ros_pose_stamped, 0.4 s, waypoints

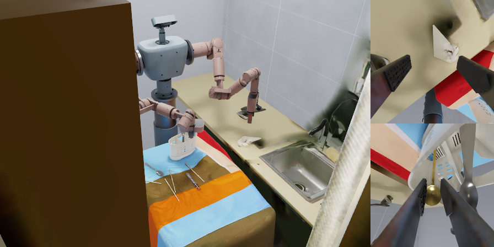R 365 10 127, -48 29 -83, -51 -86 0, 23. L 432 419 155, 3 0 -100, 68 -73 2, 82. Camera 1804 -805 1334, -73 39 -56, 47 88 0
right_pose: {position: {x: 0.3653, y: 0.0096, z: 0.1272}, orientation: {x: -0.921, y: 0.253, z: 0.284, w: 0.079}}
right_gripper: {position: 0.0226}
left_pose: {position: {x: 0.4320, y: 0.4189, z: 0.1551}, orientation: {x: 0.931, y: 0.364, z: 0.013, w: 0.004}}
left_gripper: {position: 0.0817}

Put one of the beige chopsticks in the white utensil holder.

right_pose: {position: {x: 0.4091, y: -0.0089, z: 0.1496}, orientation: {x: -0.963, y: 0.189, z: 0.162, w: 0.101}}
right_gripper: {position: 0.0205}
left_pose: {position: {x: 0.4317, y: 0.4188, z: 0.1549}, orientation: {x: 0.931, y: 0.364, z: 0.012, w: 0.004}}
